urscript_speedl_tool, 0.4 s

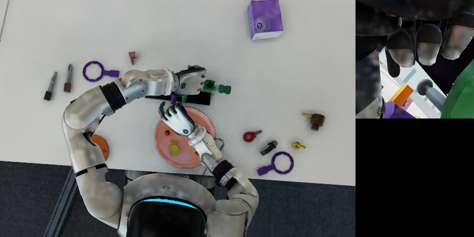R -25 854 143, -20 61 77, 74 61 -29, 36, tips -14 -73 126, -14 -122 125, -1 -82 78, 13 -84 74, 29 -88 66. L 28 765 207, -6 96 28, 99 9 -12, 8, tips 23 80 129, 20 101 128, 20 80 83, 32 82 74, 44 86 63. Camera 899, 0 99 12, 100 0 0

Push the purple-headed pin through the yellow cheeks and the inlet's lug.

speedl(in_tool([0.015, -0.006, 0.014, 0.00, 0.00, -0.01]), a=5) # right
rq_move(136) # right
set_thumb([0.000, 0.000, 0.000]) # right
set_index([0.000, 0.000, 0.000]) # right
set_middle([0.000, 0.000, 0.000]) # right
set_ring([0.000, 0.000, 0.000]) # right
set_little([0.000, 0.000, 0.000]) # right
speedl(in_tool([0.000, 0.000, 0.000, 0.00, 0.00, 0.00]), a=5) # left
rq_move(255) # left
set_thumb([0.000, 0.000, 0.000]) # left
set_index([0.000, 0.000, 0.000]) # left
set_middle([0.000, 0.000, 0.000]) # left
set_ring([0.000, 0.000, 0.000]) # left
set_little([0.000, 0.000, 0.000]) # left
